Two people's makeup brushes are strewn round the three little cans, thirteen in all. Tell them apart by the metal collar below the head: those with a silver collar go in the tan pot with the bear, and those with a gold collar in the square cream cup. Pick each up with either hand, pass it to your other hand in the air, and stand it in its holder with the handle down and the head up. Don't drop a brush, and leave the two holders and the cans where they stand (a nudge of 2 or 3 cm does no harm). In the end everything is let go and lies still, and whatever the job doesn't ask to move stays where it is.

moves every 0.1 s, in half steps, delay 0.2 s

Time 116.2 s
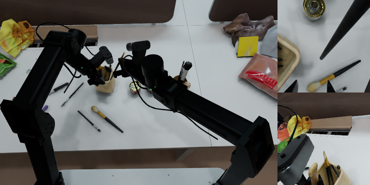C563 R476648363437529572576541550006 L458675354544590497547474416031

R443500514511506465494 L429526521504490517500
R442508516511508465495 L428524523504490517500
R442514516511508465495 L428526523501490517500
R446526514510508467494 L428528523501488517500
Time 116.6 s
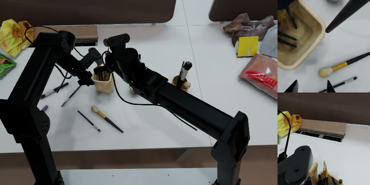C563 R465646367447535577585520549006 L447679356537593499555477420031

R450532515510506467494 L428530520501488517500
R467546511504504474495 L431528520501490517500
R482560506496502483495 L436528519500490516500
R493560505491500489494 L442530519498490517500
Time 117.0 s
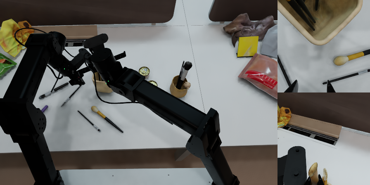C563 R456651370456538581588502547006 L437682358531595500562480424031

R493554505491500492495 L448528518501488517500
R495548506492500493507 L454530516501488517500
R495546503491500495500 L459532515501486517500
R494542500491500495500 L463534513500486518500
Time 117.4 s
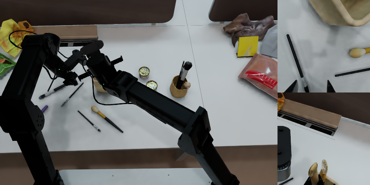C563 R454662372460545580589496546006 L429687359524597500567483428031

R494538500493500496500 L467534514500486518500
R494532500494500498500 L471532512498486517500
R494530500493500499500 L477530512498486517500
R494526500493500499500 L482530508498486517500
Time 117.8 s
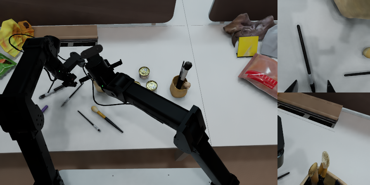C563 R454671372463550578589494546006 L424692360516599500574488434031

R494526500493500499500 L485528508501488517500
R496524499494498498500 L484526507501488517500
R496520499 L484522510501488517500
R497512497 L484516510501490514500
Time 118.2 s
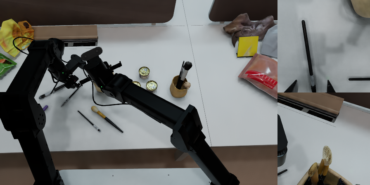C563 R453676373465553577589494546006 L423696360508600499579493439031

R496510499497500500500 L487516510501492511500
R496514499496500499500 L486518507501492511500
R497512497 L486516507501494508500
R497512497 L488510508502496507500
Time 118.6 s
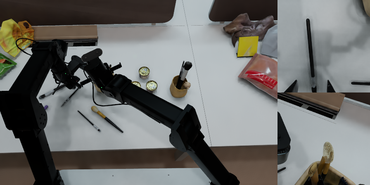C563 R453678373465554576589493546006 L423698360504600499581496442031

R497510497 L488508508502496507500
R497506497 L488506508502498507500
R498504499 L488506508502498507500
R496500499 L486506507500498506500
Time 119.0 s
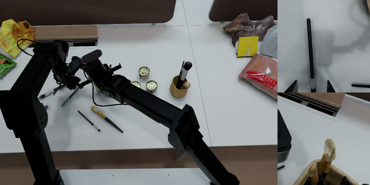C563 R453681373466556576589492546006 L423699360503600498582497443031

L489502507
L493500505
L496500502
hold
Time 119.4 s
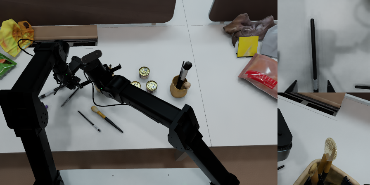C563 R453681373466556576589493546006 L422700361500600499582499443031

hold
hold
hold
hold
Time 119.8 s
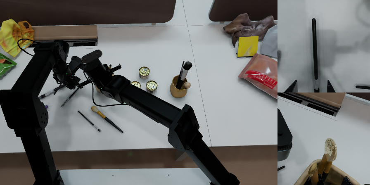C563 R453681373465556576589494546006 L422700361500600499583499444031

hold
R501502498498498499514 L500524500
R500500500498498499514 L499548502
R500500500498500499510 L499562502
L497564503
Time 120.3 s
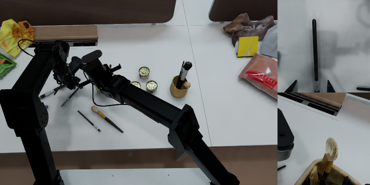C563 R452681373465556575588494546018 L422703361500600498583499444031

R502504501 L499546504
L500530503
L500514503
L500510503
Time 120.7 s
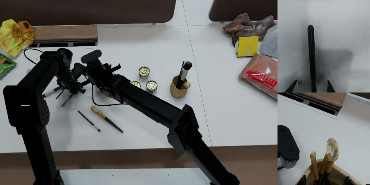C563 R452681373465557575588494546019 L421712361500600498583499444031

L500510503503500500469
L502510501503500500469
L504510498500500497482
L504510495
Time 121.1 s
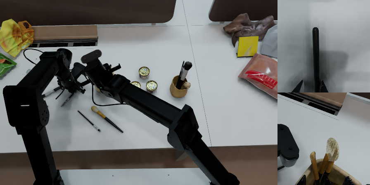C563 R452681373465557575588494546019 L421712362499600500583501444005

L504508495
L504510495
R507488485 L504496495
R513476472 L504482495
R525448443 L504442493
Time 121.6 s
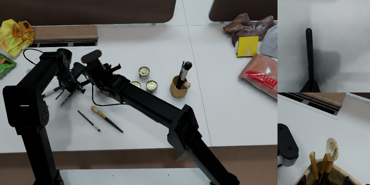C563 R453682373466557574589493546019 L421712362499600500583501444005

R532418422503500505500 L503404497
R521434447505500507500 L503422497
R506464481503500505500 L502462494
L504494493
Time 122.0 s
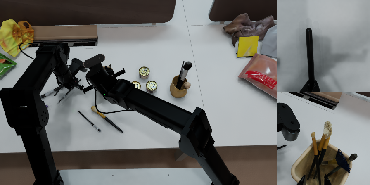C563 R458673362466557574588493546019 L421703362500600499583500444005

R504506501 L504496495
R500504500 L503496497
L503496497
L503496497
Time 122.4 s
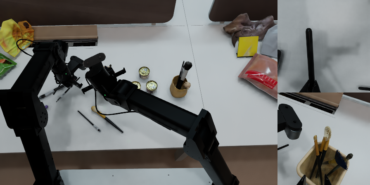C563 R458670361465556575589494546019 L421700362500600499583499444005

L501496498
L502496501
L502496501
hold
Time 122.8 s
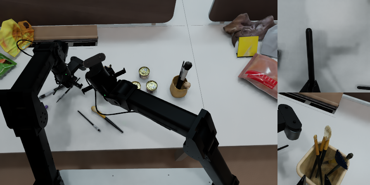C563 R458671361465556575589494546019 L421700361501600499583499444005

hold
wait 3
R513496488502506510520 L503474500498486496496
R524494475504512520520 L507448498496472489496
R529480469508516528512 L516440493495464485496
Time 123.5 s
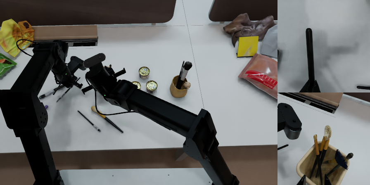C563 R459673361465557575589494545027 L421698361501600499584498446005

R523464470511518533500 L526446485492462482496
R525464471511518533500 L537456482490460484496
R526472472510520532500 L548460481492460482496
R528474471510518532500 L558468481492460482496
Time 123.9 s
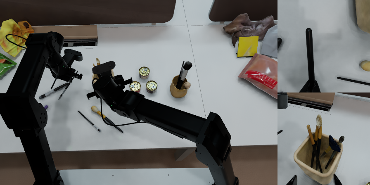C563 R465672354466549580593506536038 L426687361511599498594489466005

R528472471508518533500 L564472484492460482496
R529472469508518533500 L564480484493460484496
R529474469508520531500 L566484485493460484496
R528476471508520531500 L564484487494458482496
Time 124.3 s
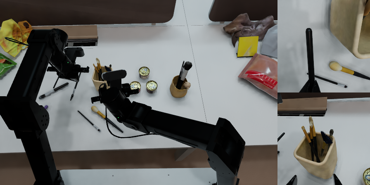C563 R470670349467541585594519527038 L436682358520598498597480487005

R529478472508518531500 L566486488494458482496
R528478474508518531500 L566488488494458482496
R526478475508518531500 L566488491494458482496
R524478475508518531500 L563488491490460484496
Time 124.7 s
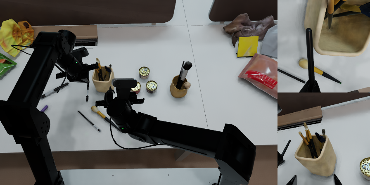C563 R476667343471531590592536517038 L450678354531595501594469514005

R525480477508520531500 L559488493486462483496
R525482480508520531500 L553490490480464483496
R524484481508518531500 L548492491477466483496
R522486493508518531500 L542492491477468483496
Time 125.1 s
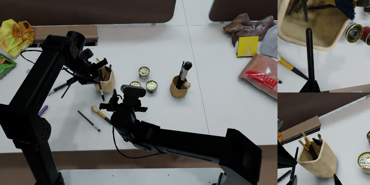C563 R479666339476524594587549509038 L460675353538592503586463535005

R521484500507518532500 L541496493475468484496
R515488510507518529500 L538500493473468482496
R510496516505518528500 L535500493473468482496
R503500521504512520500 L531500495475468484496
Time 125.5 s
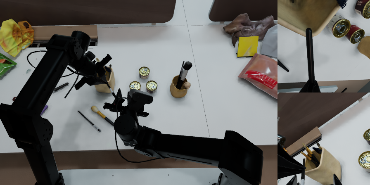C563 R483663339484515598576565502038 L468673351548587499571461558005

R500496521504508514500 L528500495475468484496
R500496518503504508500 L527500497475468484496
R498498517 L527496497476466482496
R497498516 L524494497476468482496
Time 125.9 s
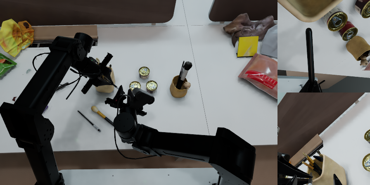C563 R484664342489512599570571499038 L473672350557582496555466577005

R495498515 L523494498476468482496
R494498513 L518496500480474486496
R494498513 L517496502485478487496
R494500510500498500491 L511498502491488492496
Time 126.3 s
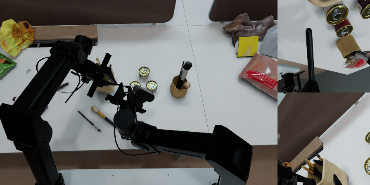C563 R484664345490512599569572498038 L477671349565576497536473589005

R495500509500498500491 L507500501495494496496
R495500509500498500494
R497500510
R496500507501498498469
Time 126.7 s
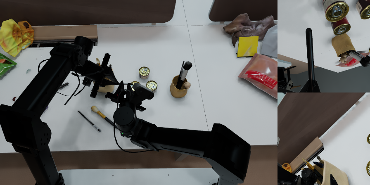C563 R483664347490512599569572498031 L478671349567574498530475592005

R495500503501498498469
R494498500501498498482
R497498500500498497495
R497498500500498497495
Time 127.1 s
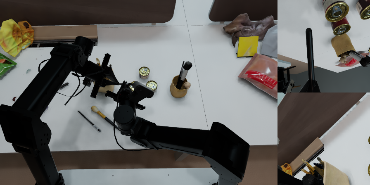C563 R483664348490512599569572498006 L478671349567574498530475592005

R497500500500498497495
hold
hold
L500500500498500499519
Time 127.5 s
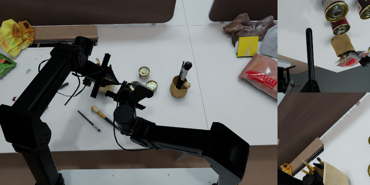C563 R483664348490512599569572498006 L478671350567574498530475592005

L501500498498500499519
L481486494500500500514
L460474495
R526498507497496492495 L453488481502502510515
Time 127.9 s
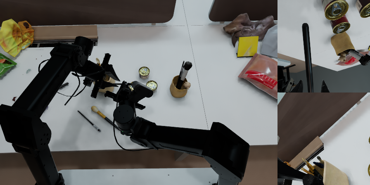C563 R483664348489512599570571499006 L478670349568573497529476592022

R549496513494490482495 L459512468505506515515
R564492518492488475495 L473540458505510522509
R562492519492486472495 L482552463505510525500
R558498515491484471495 L488556468508510525500
